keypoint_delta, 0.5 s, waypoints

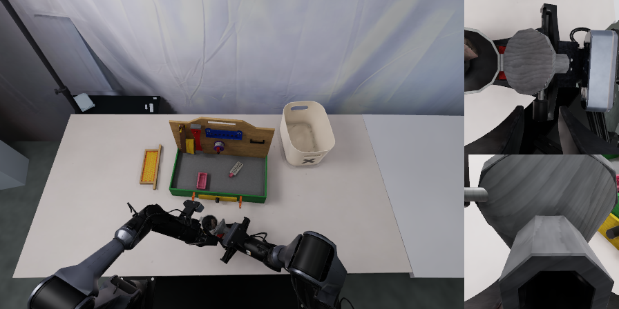R -23 926 191, -76 48 44, 51 1 86, 40. L -52 836 150, 71 69 -13, 62 -70 -35, 32. Camera 988, 2 88 48, 100 -2 0

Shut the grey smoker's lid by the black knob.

R500500500520501534480500465 L506505500504498501498504505
